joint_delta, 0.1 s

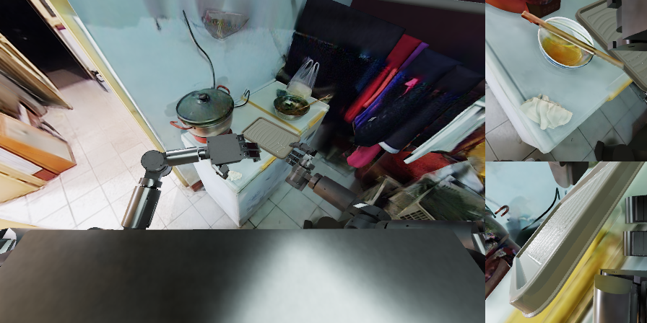R joints -75 103 -127 59 -39 -67 1, 613 -268 4, 82 57 9, -13 3 99, 47, tips -59 -63 139, -70 -117 137, -46 -136 136, -6 -90 63. L joints -99 -94 -79 97 -71 -66 -90, 405 23 166, 13 5 -99, 65 -76 4, 120, tips -60 50 146, -89 182 129, -69 212 123, -11 105 32. Torso joints 125. Base. Camera 60 -3 677, 57 0 -82, 0 -100 0

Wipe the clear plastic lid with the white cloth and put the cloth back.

R455470502593504476467509t500501501i499497501m499497501r500500500 L500500500500500500500504t500500500i500500500m500500500r500500500 B500500501
